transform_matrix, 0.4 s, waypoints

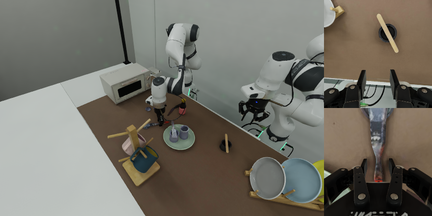R 532 -172 15, -1 1 -100, -47 -88 0, 46. L 307 268 231, 0 0 -100, 8 -100 0, 39. Camera 993 370 787, -49 -56 -66, -75 66 0
right matrix: 0.881 -0.473 -0.007 0.532 -0.473 -0.881 0.009 -0.172 -0.011 -0.004 -1.000 0.015; gripper: 0.046
left matrix: 0.997 0.082 -0.003 0.307 0.082 -0.997 0.002 0.268 -0.003 -0.002 -1.000 0.231; gripper: 0.039

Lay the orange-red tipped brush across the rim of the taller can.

right matrix: 0.883 -0.469 -0.003 0.534 -0.469 -0.883 -0.001 -0.174 -0.002 0.003 -1.000 0.015
left gripper: 0.040
